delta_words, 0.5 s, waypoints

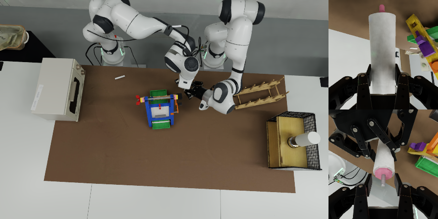R 123 1260 545, 2 98 20, -86 12 -49, 46. L 135 1319 530, -67 46 59, -68 -6 -73, 43. Camera 1449, 0 96 27, 100 0 0

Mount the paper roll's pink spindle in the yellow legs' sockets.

R left 9 up 47 near 10 ccw 1 tipright 2 open 1 L right 0 tipaway 0 close 41
